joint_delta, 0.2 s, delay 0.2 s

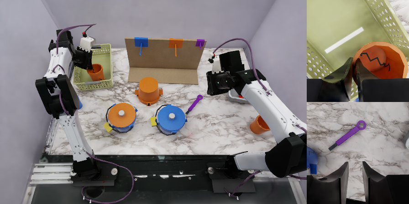R joints 13 79 70 -47 0 0, 321 -227 189, 54 13 -83, 23 -97 0, 24. L joints 13 129 117 -48 26 34, 527 378 124, 53 -30 -79, -48 -88 2, 8. Camera -109 44 852, 49 -1 -87, -1 -100 0

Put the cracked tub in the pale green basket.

R500500500500500500501 L500509454564516518492
